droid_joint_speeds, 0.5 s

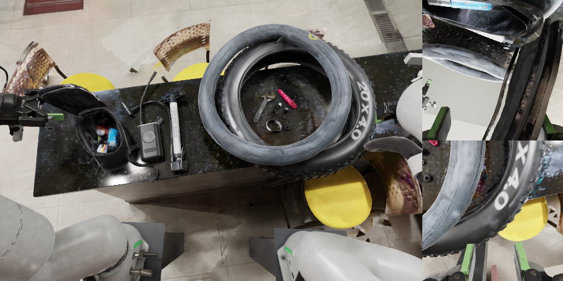R joints -12 -38 -11 -153 -4 124 -17, 356 -452 295, 17 0 -99, -1 -100 0, 44. L joints 24 15 26 -124 -51 84 -49, 405 474 210, 22 -88 -43, 87 38 -32, 85. Camera 67 -5 907, 33 3 -94, 4 -100 -1

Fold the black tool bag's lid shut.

[0.00, 0.00, 0.00, 0.00, 0.00, 0.00, 0.00, 0.51, 0.11, -0.04, 0.01, -0.22, 0.13, 0.10, 1.04, 0.07]
